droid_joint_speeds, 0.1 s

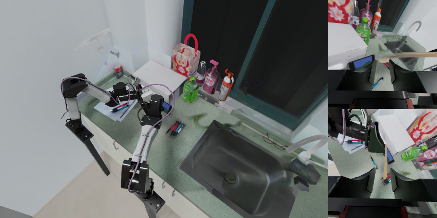R joints 29 75 66 -17 -22 -28, 327 -74 457, 55 73 -41, 84 -47 28, 46. L joints -30 102 46 58 10 -24, 414 22 380, 77 -64 5, -60 -70 40, 40. Camera -149 -566 1312, 46 40 -79, 65 -76 0

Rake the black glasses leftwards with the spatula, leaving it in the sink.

[0.02, 0.00, 0.01, -0.01, 0.06, 0.02, 0.49, 0.00, 0.00, 0.00, 0.00, 0.00, 0.00, 1.00]
